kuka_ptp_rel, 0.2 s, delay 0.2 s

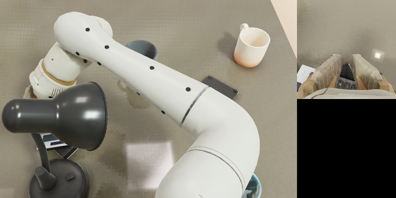R joints 31 33 18 54 29 75 -65, 580 293 58, -24 67 -70, 94 34 0, 18. Camera 159 32 671, 59 -6 -81, -10 -100 0

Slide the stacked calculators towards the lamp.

PTP_REL {A1 0.02, A2 0.26, A3 0.31, A4 0.02, A5 0.01, A6 -0.39, A7 -0.47}
GRIP(18.3)
